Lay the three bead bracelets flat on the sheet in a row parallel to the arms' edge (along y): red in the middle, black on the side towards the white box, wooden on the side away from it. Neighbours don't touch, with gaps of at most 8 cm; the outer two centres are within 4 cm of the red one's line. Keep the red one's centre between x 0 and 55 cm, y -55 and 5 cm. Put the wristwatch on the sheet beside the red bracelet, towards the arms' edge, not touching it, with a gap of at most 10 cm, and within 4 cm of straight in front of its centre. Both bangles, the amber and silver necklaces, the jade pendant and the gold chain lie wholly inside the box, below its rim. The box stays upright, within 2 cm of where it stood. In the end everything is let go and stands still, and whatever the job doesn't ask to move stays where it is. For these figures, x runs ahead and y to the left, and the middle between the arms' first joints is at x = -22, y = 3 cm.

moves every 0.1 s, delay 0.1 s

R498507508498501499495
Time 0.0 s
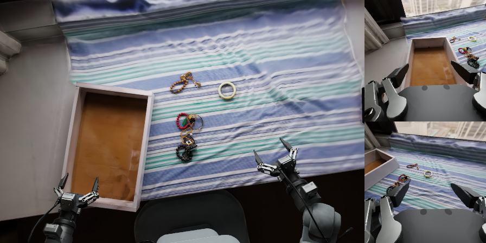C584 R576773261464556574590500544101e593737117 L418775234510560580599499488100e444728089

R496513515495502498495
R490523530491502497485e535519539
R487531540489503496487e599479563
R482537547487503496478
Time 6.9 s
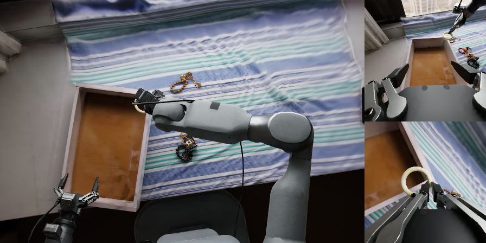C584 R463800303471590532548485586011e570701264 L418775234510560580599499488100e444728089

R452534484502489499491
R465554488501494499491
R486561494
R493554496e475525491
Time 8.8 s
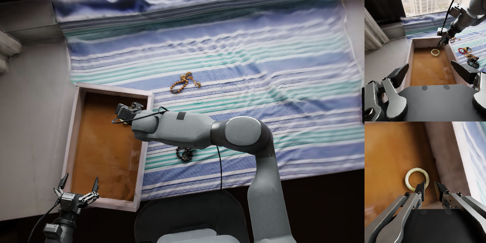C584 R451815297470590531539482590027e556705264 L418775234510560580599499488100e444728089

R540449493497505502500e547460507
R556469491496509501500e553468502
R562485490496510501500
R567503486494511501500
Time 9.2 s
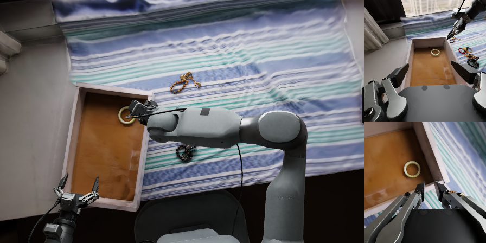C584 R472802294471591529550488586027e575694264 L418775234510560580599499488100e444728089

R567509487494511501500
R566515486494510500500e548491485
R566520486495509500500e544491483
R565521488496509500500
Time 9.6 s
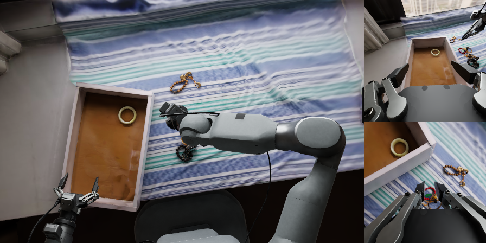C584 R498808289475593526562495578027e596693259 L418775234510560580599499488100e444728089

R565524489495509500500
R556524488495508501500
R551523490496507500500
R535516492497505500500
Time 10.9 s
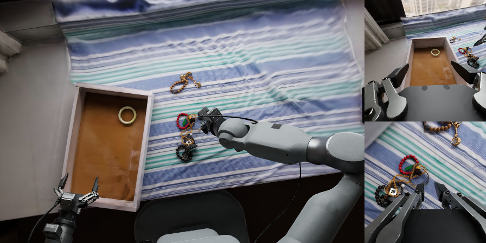C584 R525825286477595523573501569027e611696250 L418775234510560580599499488100e444728089

R497527506
R499519505
R500509503500500500473
R500504502500500500473
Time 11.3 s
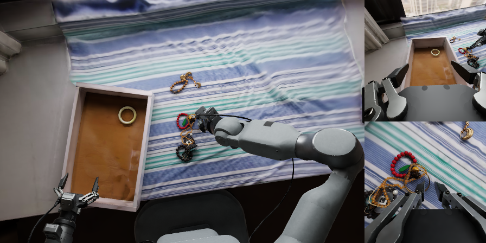C584 R524833287477595523573501569018e607701252 L418775234510560580599499488100e444728089

R501501501500500500482
hold
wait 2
R501490500
R501480500
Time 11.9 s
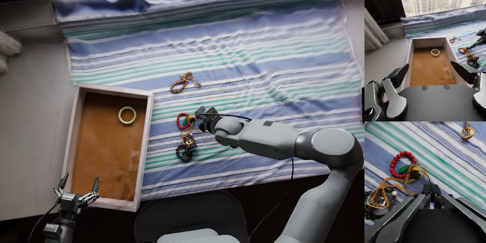C584 R524833287477595522573501569003e608699252 L418775234510560580599499488100e444728089

R499466502
R497457502
R496462503
R496471502
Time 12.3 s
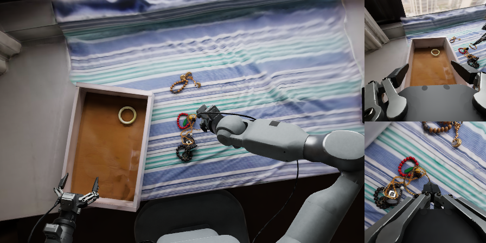C584 R525820287478595522573501569002e611694250 L418775234510560580599499488100e444728089

R498485501
R498493502e498493502
R499497502e497495503
R498498501
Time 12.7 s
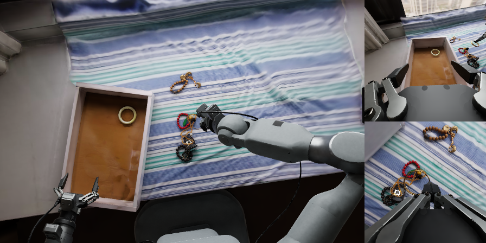C584 R524816288477595523573501569002e612691250 L418775234510560580599499488100e444728089

R498498501
R498498500
R499499500
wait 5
R490496498
R480492496501499501499
R462485494501498502499
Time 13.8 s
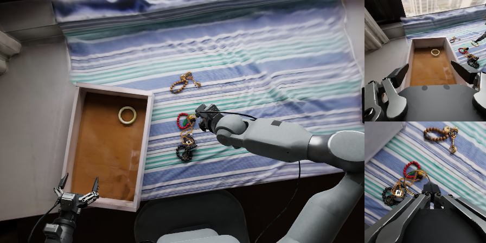C584 R521815287477595523572501569002e609691252 L418775234510560580599499488100e444728089

R452482492501498502499
R440479490502497503499
R436479488502498503499
R434481487501498503499
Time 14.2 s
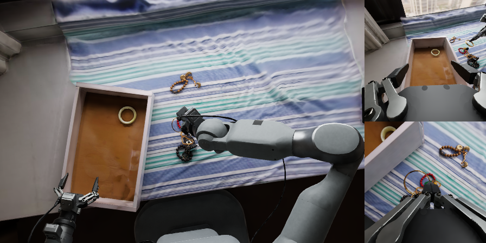C584 R499807283474593524571502570002e597692258 L418775234510560580599499488100e444728089

R433484486501497503499
R435488489502497503499
R434491488502497503499
R434496488502498503499
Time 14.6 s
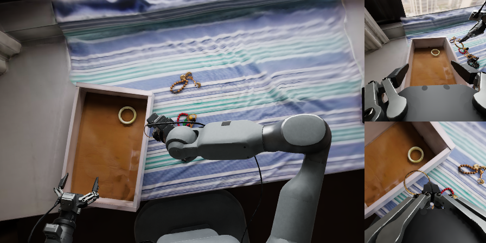C584 R472802277469592525567503574002e579696264 L418775234510560580599499488100e444728089

R434500489502498503499e451529502
R437512489501498503499e453538497
R439522489501499503499
R457542492
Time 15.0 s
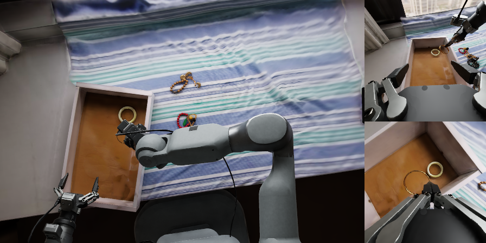C584 R446805272464590526564504576002e560707263 L418775234510560580599499488100e444728089

R473556496e472548482
R493559500e487547481
R497551498
R498532500
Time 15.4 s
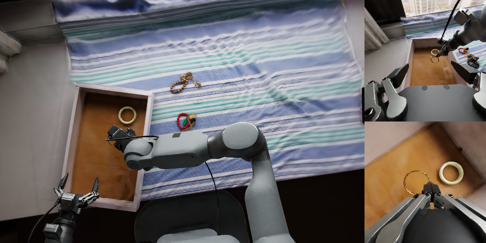C584 R438825270463589526564504577002e550721258 L418775234510560580599499488100e444728089

R502523501e500519491
R502512501499500500518e504515493
R502507498498501500518
R502502502500501500515
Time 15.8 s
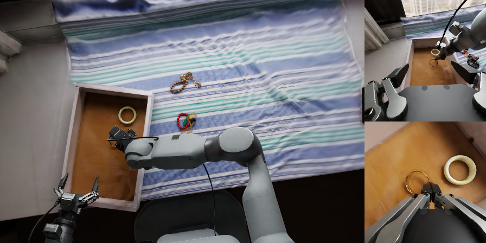C584 R438830270463589526564504577015e549726255 L418775234510560580599499488100e444728089

R502502501500501500505
R502502501
R502502501
R502501501
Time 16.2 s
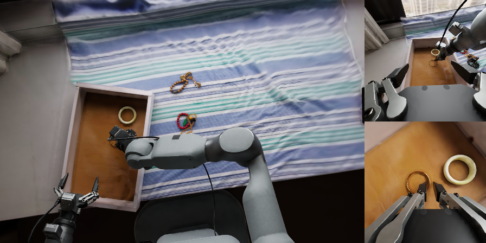C584 R438830270463589526565504576019e549727255 L418775234510560580599499488100e444728089

hold
hold
hold
R501489500
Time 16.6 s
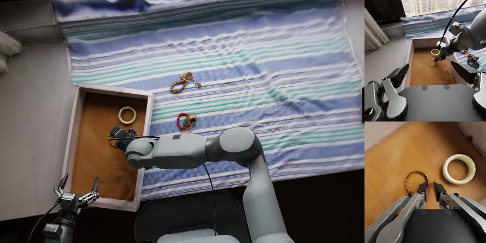C584 R438831271464589526565504576019e550726256 L418775234510560580599499488100e444728089

R502478500
R506457502
R510443502
R520443503501492500500e535472514
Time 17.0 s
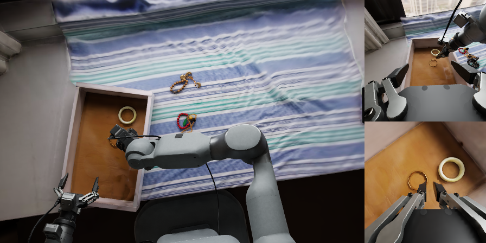C584 R442817271465590526566504575019e557720259 L418775234510560580599499488100e444728089

R529450501501485500500e542464514
R539467504501477499500
R540478504502470498500
R549492505502468496500e535445507
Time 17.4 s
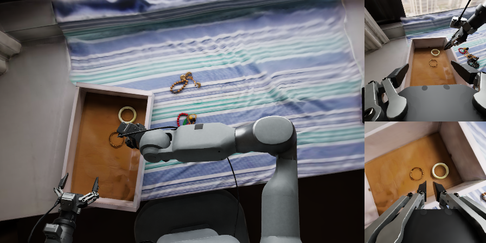C584 R455803271458590514538503592019e572705263 L418775234510560580599499488100e444728089

R553497505502468496500e528442504
R556503508503469495500
R556508508502469495500
R554513508501469496500
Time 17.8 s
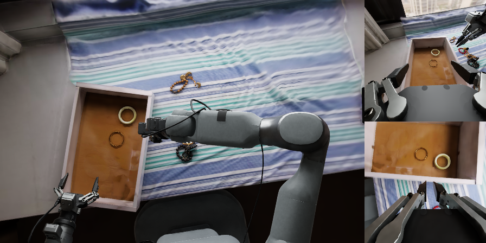C584 R474803272459591496491501600019e581688264 L418775234510560580599499488100e444728089

R555517510502469496500
R554523510502469495500
R553526509502469495500
R545527509502473496500
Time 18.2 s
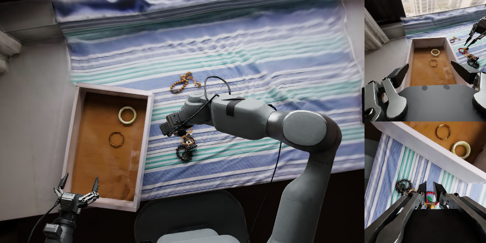C584 R494811274469593481447500585019e582681264 L418775234510560580599499488100e444728089

R540526508501476496500e495511502
R528520504501483497500e497512501
R517514503500491499500
R508506501500496499500
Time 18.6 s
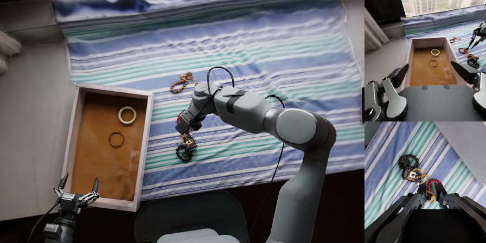C584 R505818276477594475427500569019e580684265 L418775234510560580599499488100e444728089

R505504501
hold
hold
hold
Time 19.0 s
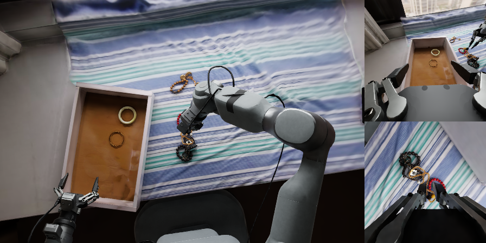C584 R506819276478594475427501568019e579684265 L418775234510560580599499488100e444728089

hold
hold
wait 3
R497510498
R494520496
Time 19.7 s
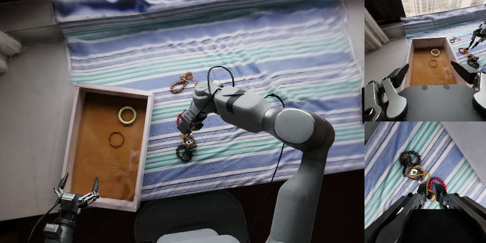C584 R506820276478594475427501568019e578686265 L418775234510560580599499488100e444728089

R492529493500501500500
R492533493
R494527494e497526498
R496519495e501521498
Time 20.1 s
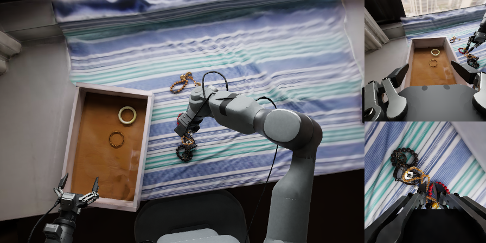C584 R503832274479595475426501568019e575693265 L418775234510560580599499488100e444728089

R496507498499502501481
R498501500500501501481
R499500500500500501489
hold
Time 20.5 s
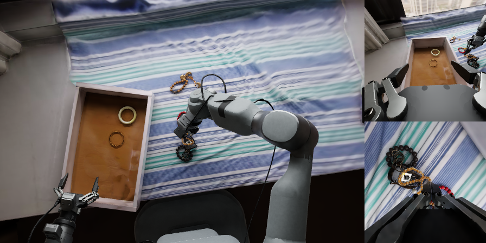C584 R503834273478594475427501568004e575697265 L418775234510560580599499488100e444728089

hold
hold
R499489500
R499479500
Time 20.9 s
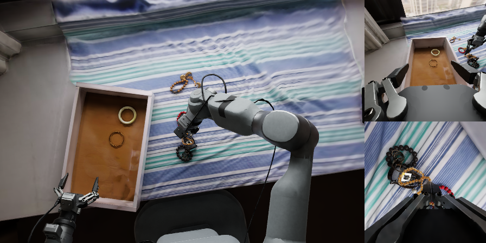C584 R503833273478594475427501568004e576695265 L418775234510560580599499488100e444728089

R499469503
R499465504
R507467513
R513471521e518487496
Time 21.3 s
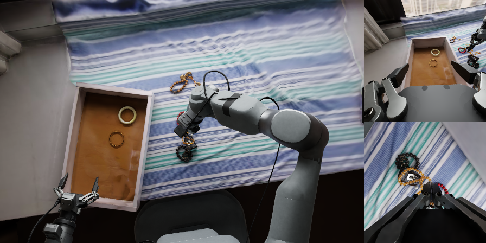C584 R504821274478594475427501568004e580688264 L418775234510560580599499488100e444728089

R516469524e520488495
R512465522
R505457513
R500453505
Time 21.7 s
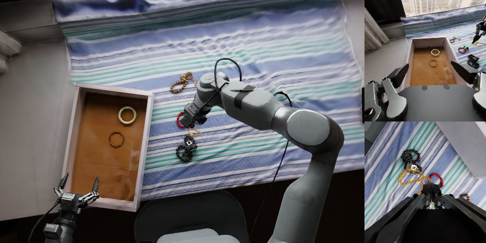C584 R510808282478594475427501569004e586682263 L418775234510560580599499488100e444728089

R497461501
R498473501e511491495
R499487499e508500497
R498495500
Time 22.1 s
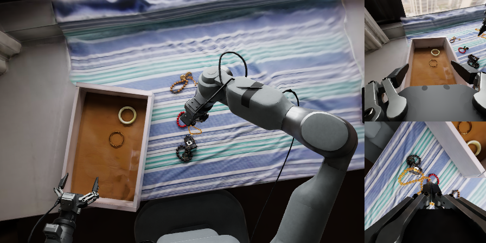C584 R509796283477594475427501569004e590677261 L418775234510560580599499488100e444728089

R499500498
hold
hold
hold
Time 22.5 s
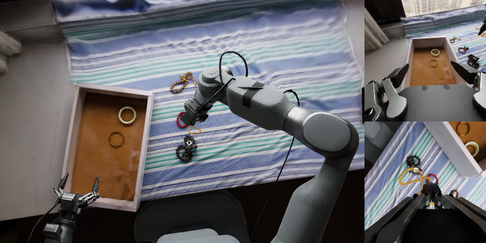C584 R509796282477594475427501569004e591677261 L418775234510560580599499488100e444728089

hold
hold
hold
hold
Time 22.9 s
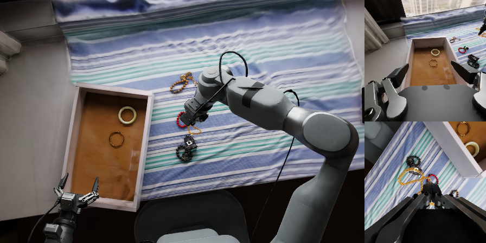C584 R509796282478594475427501569004e591677261 L418775234510560580599499488100e444728089

hold
hold
hold
hold
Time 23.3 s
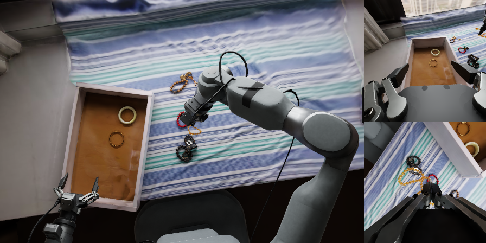C584 R509796282478594475427501569004e591677261 L418775234510560580599499488100e444728089

hold
hold
hold
hold
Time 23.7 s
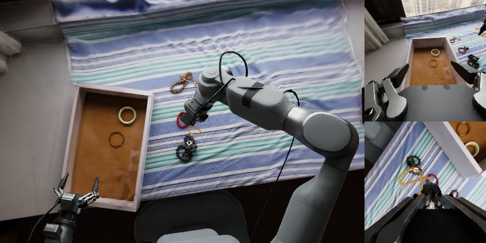C584 R509796282478594475427501569004e591677261 L418775234510560580599499488100e444728089

hold
hold
hold
hold
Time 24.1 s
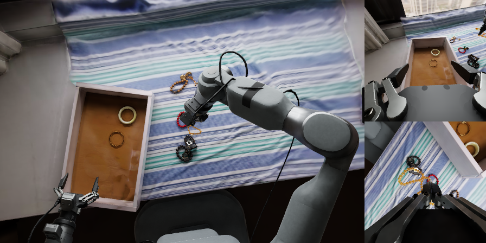C584 R509796282478594475427501569004e591677261 L418775234510560580599499488100e444728089

hold
hold
hold
hold
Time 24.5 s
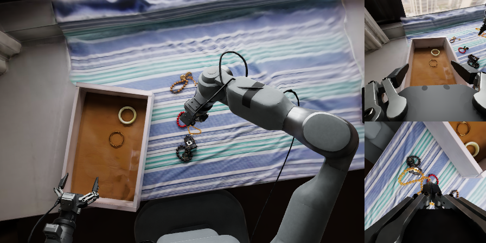C584 R509796282478594475427501569004e591677261 L418775234510560580599499488100e444728089

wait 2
R492497499500506500497
R484494498500511501497
R469488497500518502497
R460485497500525503497
R451484494499528504497e504514500
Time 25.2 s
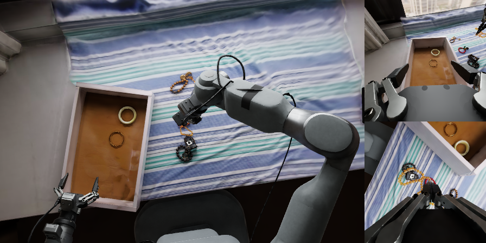C584 R498792282470594482448500585004e591679261 L418775234510560580599499488100e444728089

R449486492499530504497e501520501
R445489490499531504497
R445490489499530503497
R443493487498529504497
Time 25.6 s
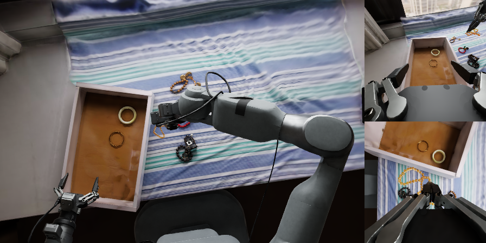C584 R477788280461592497493500600004e588684262 L418775234510560580599499488100e444728089

R446496491500529502497
R450502494500530501497e456508510
R449504493500530502497
R452510492499531503497
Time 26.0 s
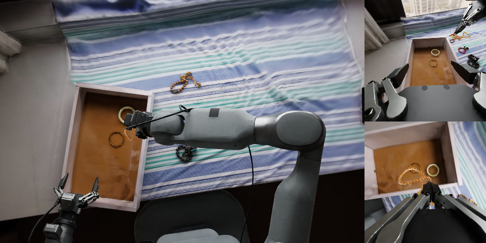C584 R456787277460591515537501593004e571688265 L418775234510560580599499488100e444728089

R457515493499531503497
R463534494499521502497e454537496
R465548495499511501497
R482564501500505499497
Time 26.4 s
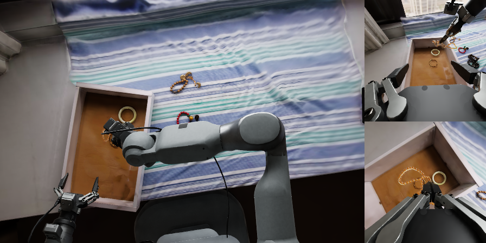C584 R439799273463589526563504577004e555703264 L418775234510560580599499488100e444728089

R493571502e484552483
R501565503e493550483
R501555499
R498534500
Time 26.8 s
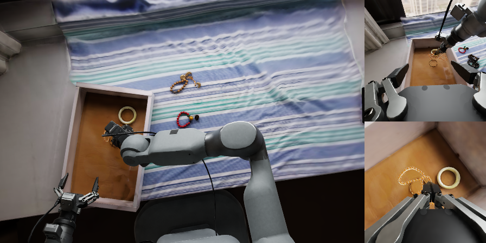C584 R436822274463589526564504577004e548718259 L418775234510560580599499488100e444728089

R502524501
R502512502500501500515e502514494
R501506501500501500515e504512495
R501503501500501500512
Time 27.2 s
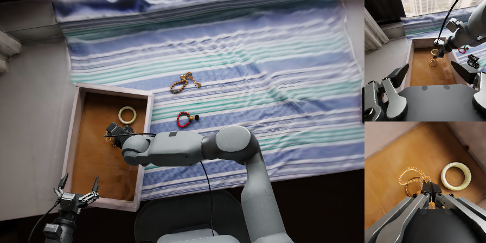C584 R436828273464589526564504576015e547723256 L418775234510560580599499488100e444728089

R502501503
R502501502
R502501502
R502501502
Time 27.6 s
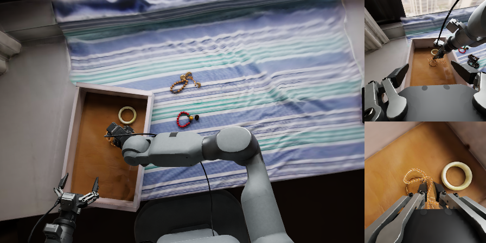C584 R436829273464589526565504576018e547725256 L418775234510560580599499488100e444728089

R502501502
R501501502
R501500501
hold
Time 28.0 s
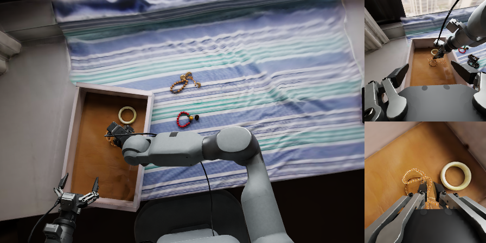C584 R436829274464589527565503576018e547725256 L418775234510560580599499488100e444728089

hold
hold
R501489500
R502477500
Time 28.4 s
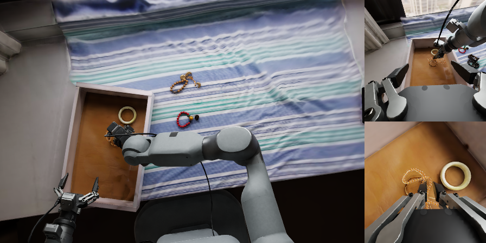C584 R437828274464590527565503576018e549723257 L418775234510560580599499488100e444728089

R508456503
R513443503
R531443506499497500500e542473513
R544450505498494498500e551468512
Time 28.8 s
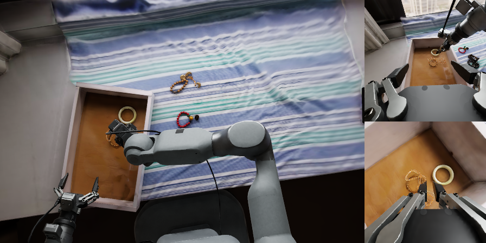C584 R444810274465590525564504577018e559715261 L418775234510560580599499488100e444728089

R560469510499493497506
R563482509499491497506
R570498508498492495507
R570504509498492495500e549469493
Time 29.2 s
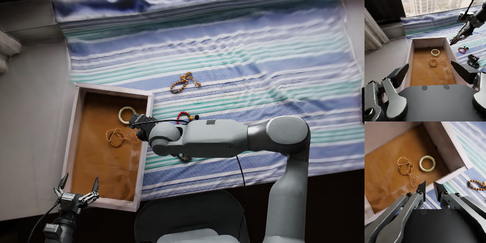C584 R471803279468593519556502583024e581704262 L418775234510560580599499488100e444728089

R569511508498492495505e544471491
R572515511498493494500
R570521509498494495505
R568523510498494495500
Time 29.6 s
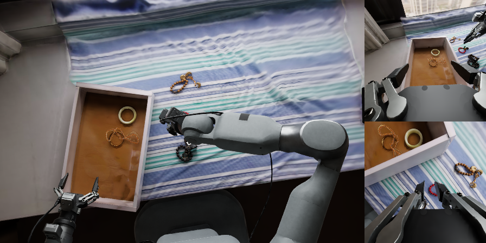C584 R498808283472595514546501589029e598695258 L418775234510560580599499488100e444728089

R562524508498495495500e522484490
R556523509499496496500e515483493
R539517507499496497500
R528511505499498497500
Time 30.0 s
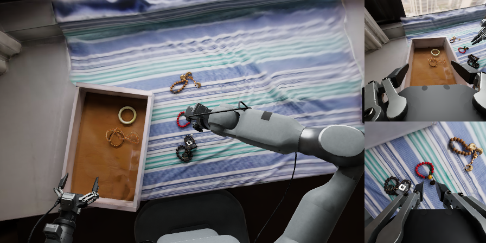C584 R520818286476597509539501592031e606691254 L418775234510560580599499488100e444728089

R510503504
R504501503e497493502
Re496493503
hold
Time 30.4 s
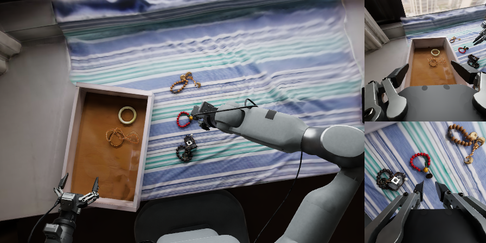C584 R522819287477597509539501592031e606689254 L418775234510560580599499488100e444728089

hold
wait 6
R498510501500499500500
R496520502500498500500
R496531502499497499500
